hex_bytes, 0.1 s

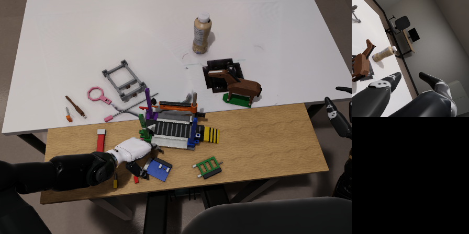R 380 556 339, -59 1 81, 36 -89 28, 27, tips -1 92 171, -1 139 179, -14 100 120, -32 100 120, -50 102 118. L -76 834 249, 44 87 -23, 45 1 89, 82, tips -2 76 169, -9 168 173, 7 102 116, 26 106 115, 44 111 111. Camera 872, 0 90 45, 100 0 0

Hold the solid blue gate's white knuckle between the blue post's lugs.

800800800800800800AEF8008008008008008008008008008008008008008008008037FF806800800800299800800800800800800800800800800800800800800800
